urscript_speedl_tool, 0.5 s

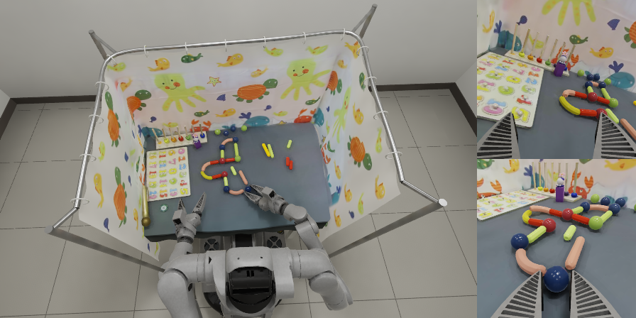R 46 1275 505, -64 50 58, 67 0 74, 39. L -234 1201 435, 0 38 93, 94 -33 14, 119. Camera 1296, -1 88 48, 100 1 0

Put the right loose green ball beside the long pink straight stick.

speedl(in_tool([0.071, 0.043, 0.005, -0.10, 0.13, 0.05]), a=5) # right
rq_move(136) # right
speedl(in_tool([0.000, 0.000, 0.000, 0.00, 0.00, 0.00]), a=5) # left
rq_move(3) # left
